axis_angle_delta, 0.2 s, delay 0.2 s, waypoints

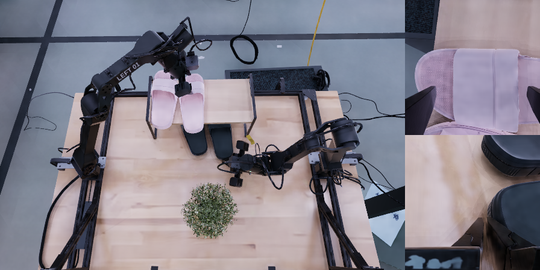R 41 -73 20, 33 72 -61, 94 -20 27, 1. L 273 61 233, 4 -41 -91, -99 -12 1, 79. Camera -293 3 1050, 40 1 -92, 0 -100 -2

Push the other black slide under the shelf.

right position: 2.5 0.3 0.0; rotation: 0.08 -0.55 0.83 0.6; gripper: 0.2
left position: 0.0 0.0 0.0; rotation: 0.32 -0.52 -0.79 0.3; gripper: 8.0
